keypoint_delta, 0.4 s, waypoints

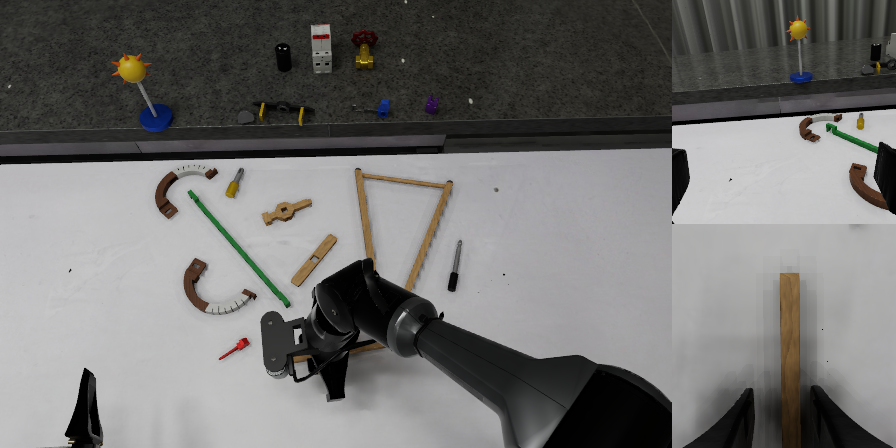R -30 688 153, -24 97 -5, -16 1 99, 27. L -327 520 81, -7 7 100, 99 10 6, 100. Camera 710, 0 88 48, 100 0 0

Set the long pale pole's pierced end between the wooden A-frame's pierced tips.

R497506501497501506499499498
